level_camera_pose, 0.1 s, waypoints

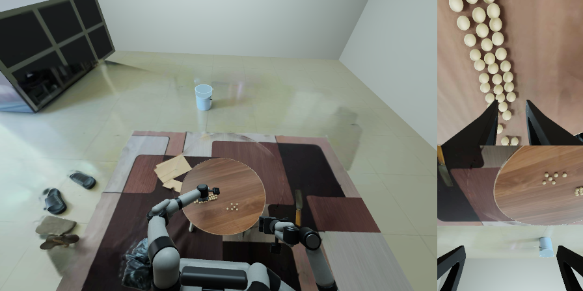R 282 883 344, 5 82 57, -100 2 7, 89. L -63 1156 596, 1 100 6, 15 6 -99, 26. Camera 1218, 3 72 69, 100 -4 0
R571721336505582557400502507089 L484789399501600506515506401026

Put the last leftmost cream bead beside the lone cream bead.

L477789399502600502522502402027
